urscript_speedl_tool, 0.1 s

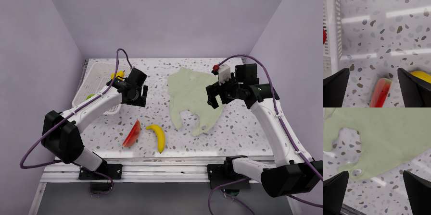R 252 622 412, -31 75 59, 84 -7 53, 87. L -142 702 435, -5 85 53, 99 13 -11, 76. Camera 850, 0 87 50, 100 0 0

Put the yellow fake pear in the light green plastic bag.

speedl(in_tool([0.000, 0.000, 0.000, 0.00, 0.00, 0.00]), a=5) # right
rq_move(0) # right
speedl(in_tool([0.121, -0.208, 0.061, -0.12, -0.06, 0.27]), a=5) # left
rq_move(18) # left
